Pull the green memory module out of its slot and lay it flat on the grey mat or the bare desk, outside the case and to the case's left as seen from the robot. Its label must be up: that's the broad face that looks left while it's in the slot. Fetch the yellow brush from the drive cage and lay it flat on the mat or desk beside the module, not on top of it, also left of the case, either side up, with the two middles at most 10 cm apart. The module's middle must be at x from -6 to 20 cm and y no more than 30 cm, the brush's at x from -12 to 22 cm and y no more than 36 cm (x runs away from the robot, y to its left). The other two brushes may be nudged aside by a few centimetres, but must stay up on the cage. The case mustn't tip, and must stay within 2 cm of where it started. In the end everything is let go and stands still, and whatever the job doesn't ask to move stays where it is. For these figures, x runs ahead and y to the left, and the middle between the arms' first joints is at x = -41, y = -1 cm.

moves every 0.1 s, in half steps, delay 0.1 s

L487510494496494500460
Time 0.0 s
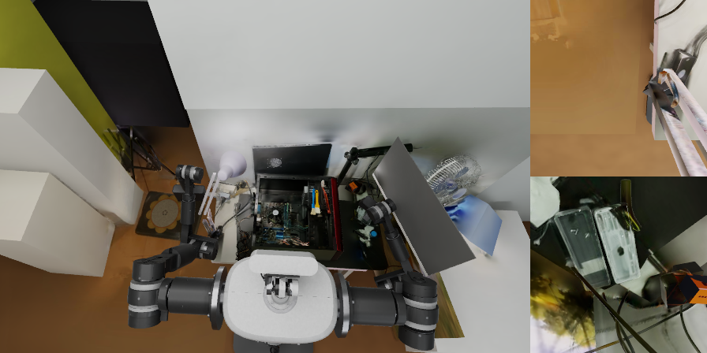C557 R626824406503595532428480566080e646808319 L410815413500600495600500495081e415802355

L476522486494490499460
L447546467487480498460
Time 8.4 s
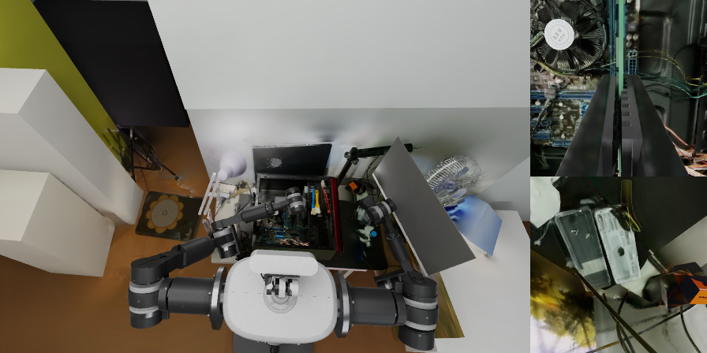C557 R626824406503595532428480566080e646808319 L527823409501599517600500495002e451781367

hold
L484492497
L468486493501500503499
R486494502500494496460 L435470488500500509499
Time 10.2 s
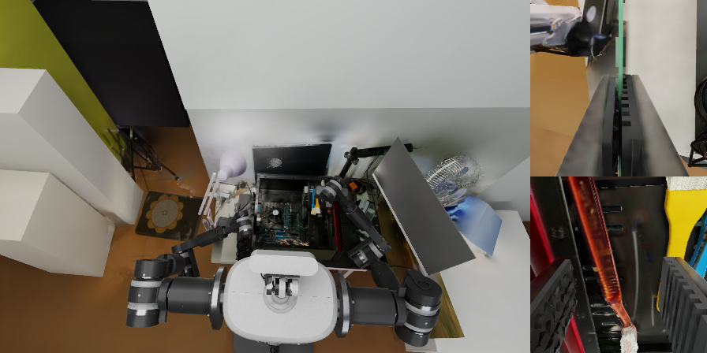C557 R572815420502598521400500509036e617793352 L447839384466594510594534496002e402810346

R472524502 L468616457511504501499
R489516499 L477586471510504498499
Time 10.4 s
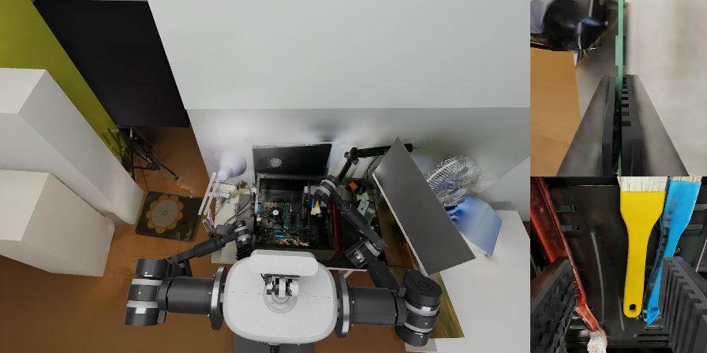C557 R567816421502598521400500506036e614793353 L444851381466593514594534497002e397815336

R496506498 L483556485509504500499e483522431
L492538494e509524436
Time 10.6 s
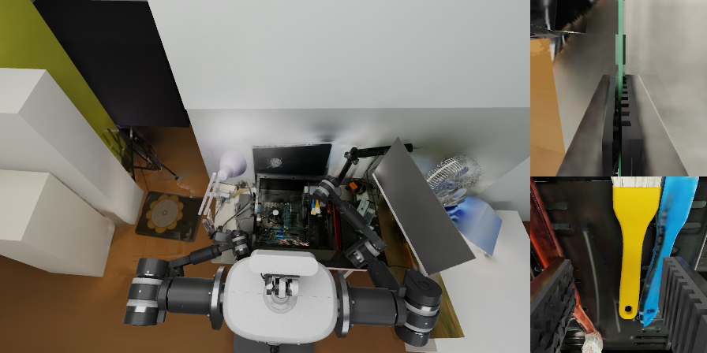C557 R566817421502598521400500506036e614793353 L442859379467592519594535496002e392817330

L497534487
L498516495498500499540
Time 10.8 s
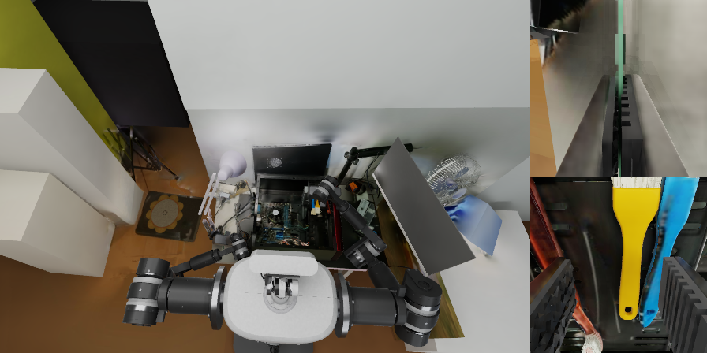C557 R566817421502598521400501506036e614793353 L441863378467592520594535496002e393819324

L499504497500500500540e507506486
L500500500500500500534e511506487
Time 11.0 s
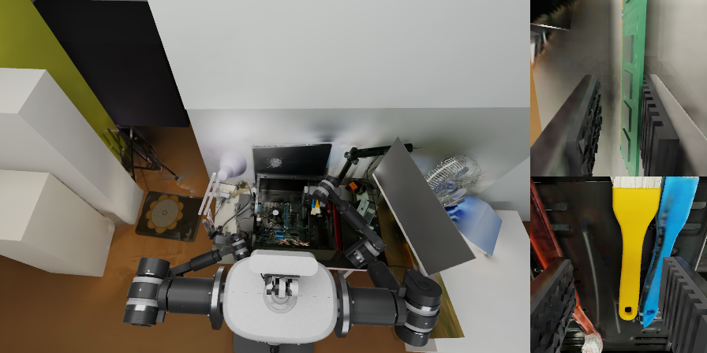C557 R566817421502598521400501506036e614793353 L441864378467592520594535496026e393819323

L502502496498500499513
hold
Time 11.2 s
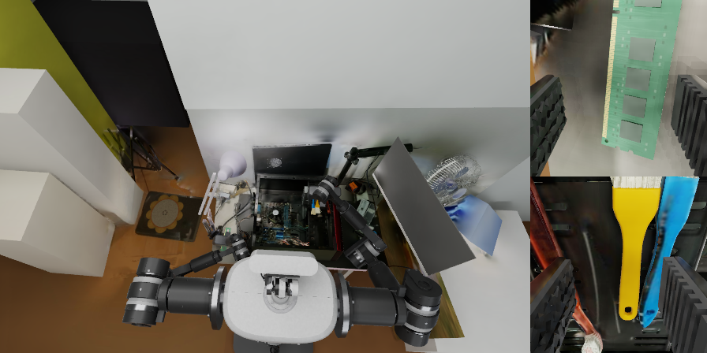C557 R566817421502598521400501506036e614793353 L441864378467592520594535496048e393820322

hold
hold
